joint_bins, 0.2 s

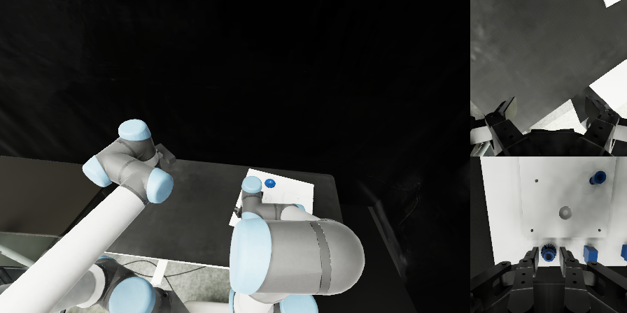R joints -179 -88 139 -140 -90 17, 360 -109 38, -1 0 -100, -27 -96 0, 27. L joints -204 -117 115 -90 -89 18, 336 247 307, 3 0 -100, -68 -74 -2, 85. Camera -127 -43 964, 70 1 -71, 3 -100 3

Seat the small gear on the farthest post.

128 128 128 128 128 128 73 128 128 128 128 128 128 255
